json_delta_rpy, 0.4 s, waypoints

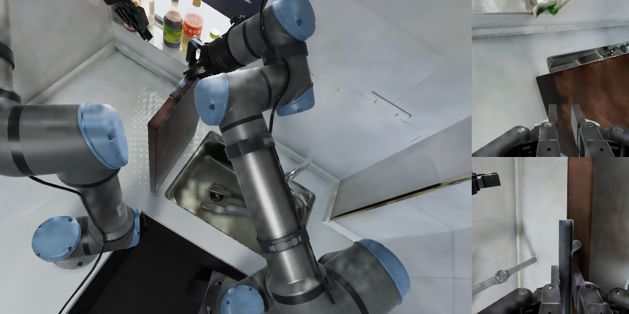R 447 123 717, 6 54 -84, -9 -83 -55, 13. L 581 313 635, 10 -59 -80, -36 -77 52, 16. Camera 4 0 1210, 48 -11 -87, 31 -91 28

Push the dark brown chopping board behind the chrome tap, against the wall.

{"right": {"position": {"x": 0.7, "y": 1.9, "z": -0.8}, "rotation": {"roll": -0.1, "pitch": 0.0, "yaw": -0.1}, "grip": 0.00}, "left": {"position": {"x": 28.3, "y": 27.6, "z": -21.6}, "rotation": {"roll": 2.6, "pitch": -3.7, "yaw": -0.8}}}
